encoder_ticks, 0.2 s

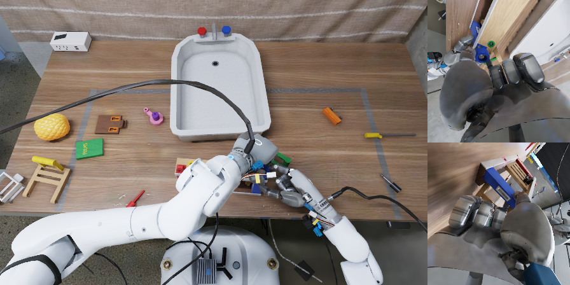R joints -77 -23 1 -89 2 38 23, 417 -120 92, 10 96 -26, -99 11 1, 18, tips -46 -148 232, -45 -173 232, -20 -142 134, 1 -143 131, 21 -149 123. L joints 13 32 71 -133 55 43 -59, 417 -114 163, -1 -1 -100, 94 -35 0, 30, tips -66 146 219, -66 187 220, -32 149 122, -11 150 120, 9 156 112. Camera 158 9 845, 46 1 -89, -1 -100 -1
1166,1788,2055,1032,2069,2477,2310,18,-46,-148,232,-45,-173,232,-20,-142,134,1,-143,131,21,-149,123,2198,2417,2854,534,2677,2534,1377,30,-66,146,219,-66,187,220,-32,149,122,-11,150,120,9,156,112

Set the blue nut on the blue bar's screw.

1166,1788,2055,1032,2069,2476,2310,0,-46,-148,232,-45,-173,232,-20,-142,134,1,-143,131,21,-149,123,2202,2418,2857,539,2676,2531,1383,0,-66,146,219,-66,187,220,-32,149,122,-11,151,120,9,156,112
